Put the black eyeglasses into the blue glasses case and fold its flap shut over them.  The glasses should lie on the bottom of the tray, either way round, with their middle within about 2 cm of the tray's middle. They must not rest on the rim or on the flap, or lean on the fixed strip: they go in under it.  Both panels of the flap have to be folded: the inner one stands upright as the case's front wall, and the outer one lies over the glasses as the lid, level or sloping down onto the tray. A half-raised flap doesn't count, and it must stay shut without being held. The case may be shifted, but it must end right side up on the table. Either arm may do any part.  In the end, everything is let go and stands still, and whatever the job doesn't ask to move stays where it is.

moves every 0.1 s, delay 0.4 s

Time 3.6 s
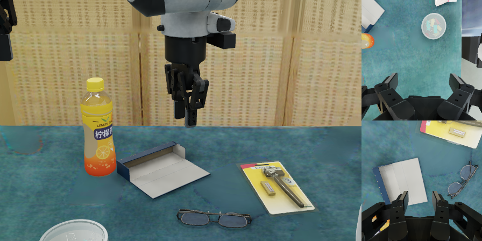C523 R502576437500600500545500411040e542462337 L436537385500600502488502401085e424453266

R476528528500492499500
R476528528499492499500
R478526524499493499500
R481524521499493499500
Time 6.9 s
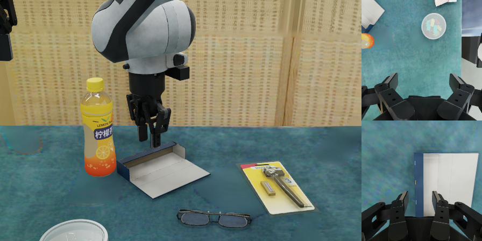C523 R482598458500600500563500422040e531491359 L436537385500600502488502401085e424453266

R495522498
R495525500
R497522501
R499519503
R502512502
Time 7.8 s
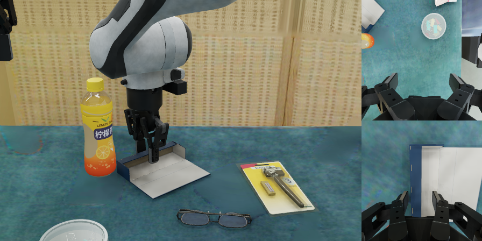C523 R481606456501600498564497423040e530495360 L436537385500600502488502401085e424453266

R520499485
R523496482
R524493481
R521492482
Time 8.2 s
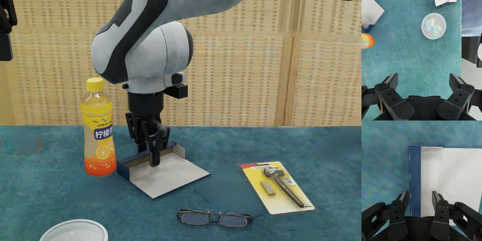C523 R482608456501600498564498423040e530495360 L436537385500600502488502401085e424453266

R520493483
R517493485
R516494485
R515494486
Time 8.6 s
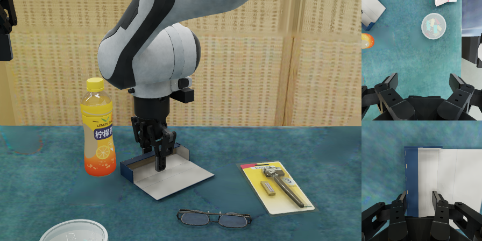C523 R486609453501600498563498423040e532492360 L436537385500600502488502401085e424453266

R515494487
R516494487
R515494488
R513494489
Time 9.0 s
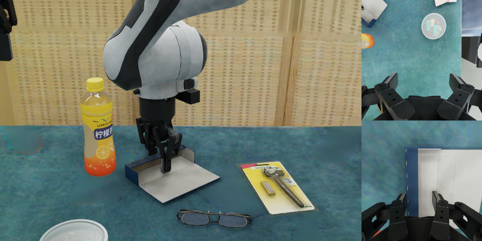C523 R488609451501600498563498423040e533489358 L436537385500600502488502401085e424453266

R510494491
R509495492
R508495493
R508495493
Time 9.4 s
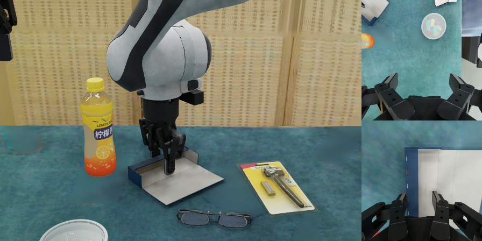C523 R490609449501600498563498423040e534487358 L436537385500600502488502401085e424453266

R508495494
R508495494
R508495494
R508495494
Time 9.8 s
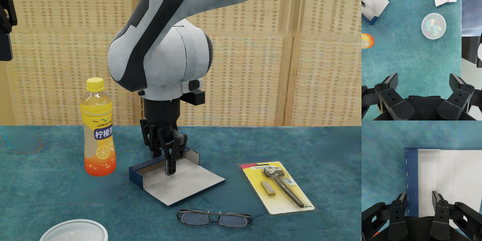C523 R491609449501600498563498423040e535486357 L436537385500600502488502401085e424453266

R508495494
R508496492
R506499490
R504503490
R502506491
R501508492
R501508492
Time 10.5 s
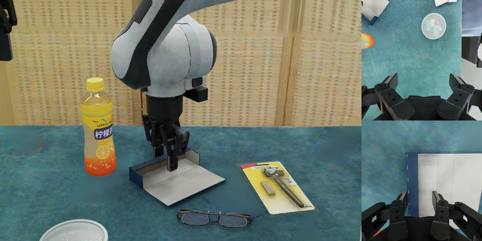C523 R492606449500600501563501422040e536485356 L436537385500600502488502401085e424453266

R501508493
R501507494
R500505495
R500504496
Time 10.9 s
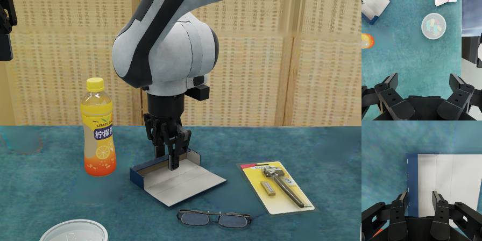C523 R493606449500600501563501422040e536483355 L436537385500600502488502401085e424453266

R500504496
R500504496
R500504496
R500504496
R500503497
R500502498
hold
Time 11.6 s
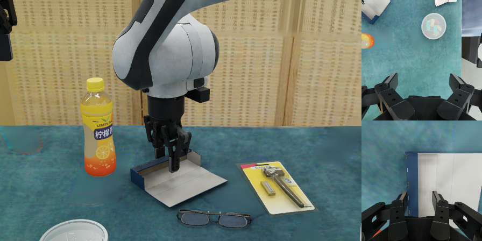C523 R493607448500600501563501423040e536483355 L436537385500600502488502401085e424453266

hold
hold
R497498503
R495496505
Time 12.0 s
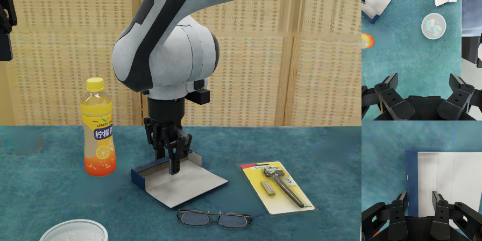C523 R493607447500600500563500423040e536483355 L436537385500600502488502401085e424453266

R494486506
R493477507
R496466502
R499458495498501500500
R506459480497508500500
R513463467497515501500
R514474466497516500500
R519481459497519500500
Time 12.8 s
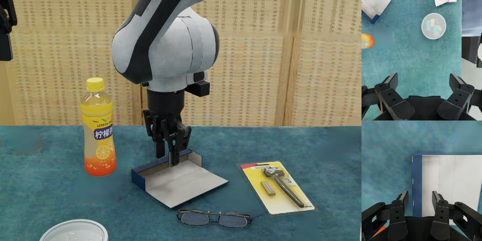C523 R493602449500600503563502423040e536481354 L436537385500600502488502401085e424453266

R521486457497521500500
R518490463498519501500
R519492462499520501500
R520494460500522501500
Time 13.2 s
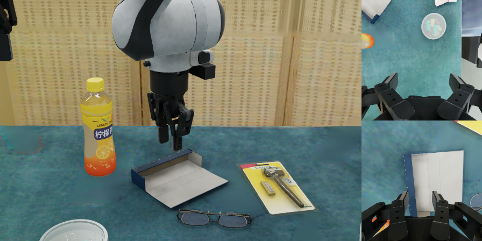C523 R495592443500600502556501417040e538473348 L436537385500600502488502401085e424453266

R516495467500519501500
R518496464501520501500
R518497462501522501500
R515498468501519501500
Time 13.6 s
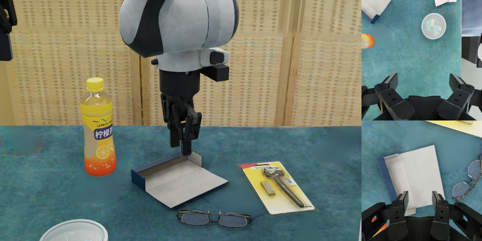C523 R500590433501600500540499409040e540465340 L436537385500600502488502401085e424453266

R515499467500519501500
R513500469500519501500
R512500471501518501500
R508499479501514501500
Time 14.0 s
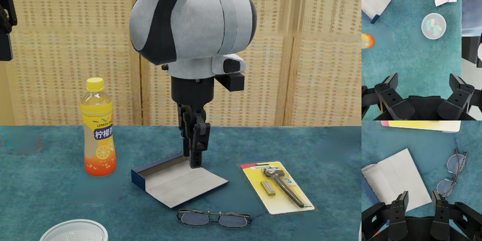C523 R506590423501600500523499403040e541460334 L436537385500600502488502401085e424453266

R505500482501513501500
R503500486501511501500
R502500488501510501500
R501500490501509501500
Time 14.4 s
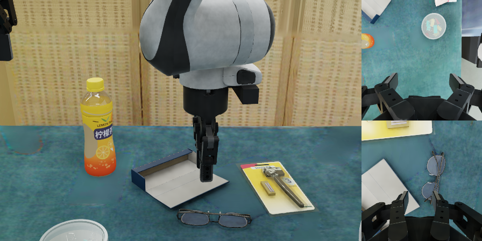C523 R511591414501600499510499400040e543456328 L436537385500600502488502401085e424453266

R500500492501509501500
R499499494501508501500
R498499494500508501500
R498499494500507501500
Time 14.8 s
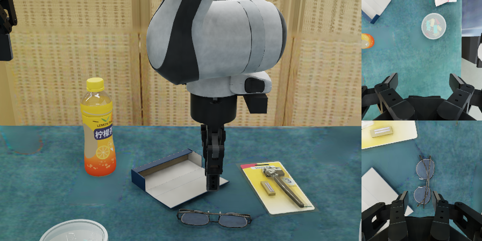C523 R514592409501600500501500400040e543454325 L436537385500600502488502401085e424453266

R497499497500506501500
R495498499501505501500
R494498501501504501500
R493497502501504501500
